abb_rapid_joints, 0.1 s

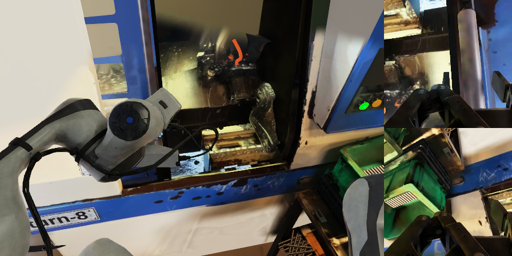R joints -17 -72 -3 -167 8 122 -21, 307 -281 382, 48 0 -88, 1 100 0, 53. L joints -27 -64 33 -163 60 138 -46, 417 274 395, 68 13 -72, -19 98 0, 56. Camera -122 53 966, 69 15 -71, 21 -98 0
T_ROB_R: MoveAbsJ [-16.6,-71.5,-2.7,-166.8,7.6,122.2,-21.1], vmax, fine, tool0;
T_ROB_R: g_MoveTo 53.4;
T_ROB_L: MoveAbsJ [-26.8,-63.8,33.3,-163.1,60.2,138.2,-45.5], vmax, fine, tool0;
T_ROB_L: g_MoveTo 55.7;

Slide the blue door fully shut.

T_ROB_R: g_MoveTo 52.6;
T_ROB_L: MoveAbsJ [-26.8,-63.7,33.3,-163.1,60.2,138.3,-45.5], vmax, fine, tool0;
T_ROB_L: g_MoveTo 51.2;
